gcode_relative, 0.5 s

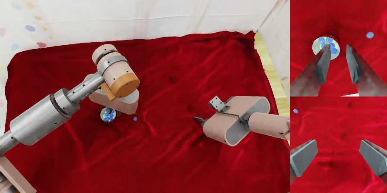R 433 -142 113, 40 30 -87, 61 -79 1, 67. L 466 136 60, -7 5 -100, -38 -93 -2, 23. Camera 258 61 695, 37 -4 -93, -4 -100 2

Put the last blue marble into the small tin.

T1 G91 G1 X0.0 Y0.0 Z0.0 A0.0 B0.0 C0.0 S67.7
T2 G91 G1 X-13.0 Y-55.0 Z-20.9 A-1.8 B-4.0 C0.2 S24.4
